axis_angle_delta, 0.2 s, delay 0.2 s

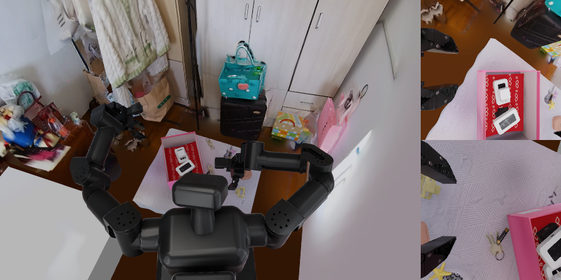R 352 -129 54, 0 26 -97, 100 -2 0, 65. L 587 316 170, 8 -42 -90, -98 -19 0, 25. Camera -184 -10 1304, 53 -2 -84, -3 -100 1

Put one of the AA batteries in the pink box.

right position: 3.6 4.6 0.0; rotation: 0.23 0.04 0.97 10.6; gripper: 6.5
left gripper: 2.6
